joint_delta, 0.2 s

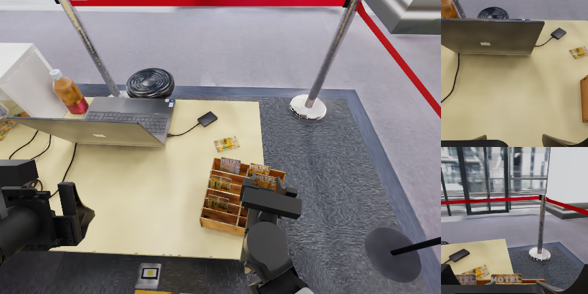R joints 28 97 44 53 41 0, 448 -136 182, 97 -22 0, -22 -97 0, 51. L joints 0 71 72 -42 -1 -1, 333 252 241, 74 1 -67, 2 -100 0, 74. Camera 221 -34 644, 57 1 -82, 2 -100 0

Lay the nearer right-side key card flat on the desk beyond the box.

R492445561373492500494
